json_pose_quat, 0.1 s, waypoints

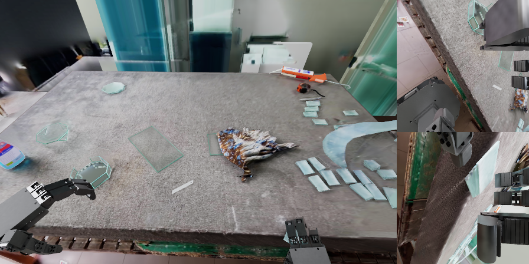R 273 -334 15, 61 -25 -75, -70 28 -66, 54, tips -59 -60 141, -72 -121 139, -48 -139 137, -6 -90 64. L 270 373 196, -7 -35 -93, 99 -16 -1, 123, tips -61 49 146, -92 187 127, -70 213 122, -11 105 32. Base. Camera 58 1 738, 72 0 -69, 0 -100 -1
{"right": {"position": [0.273, -0.334, 0.015], "rotation": [0.194, -0.526, 0.775, -0.293], "gripper": 0.054, "thumb": [-0.059, -0.060, 0.141], "index": [-0.072, -0.121, 0.139], "middle": [-0.048, -0.139, 0.137], "ring": [-0.006, -0.090, 0.064]}, "left": {"position": [0.270, 0.373, 0.196], "rotation": [0.113, 0.748, 0.639, -0.142], "gripper": 0.123, "thumb": [-0.061, 0.049, 0.146], "index": [-0.092, 0.187, 0.127], "middle": [-0.070, 0.213, 0.122], "ring": [-0.011, 0.105, 0.032]}, "base": [0.000, 0.000, 0.000]}

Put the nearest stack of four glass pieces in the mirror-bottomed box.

{"right": {"position": [0.283, -0.340, 0.015], "rotation": [0.190, -0.523, 0.779, -0.289], "gripper": 0.050, "thumb": [-0.059, -0.063, 0.139], "index": [-0.071, -0.118, 0.137], "middle": [-0.046, -0.136, 0.136]}, "left": {"position": [0.270, 0.372, 0.196], "rotation": [0.114, 0.748, 0.638, -0.142], "gripper": 0.124, "thumb": [-0.061, 0.050, 0.146], "middle": [-0.071, 0.214, 0.122]}}
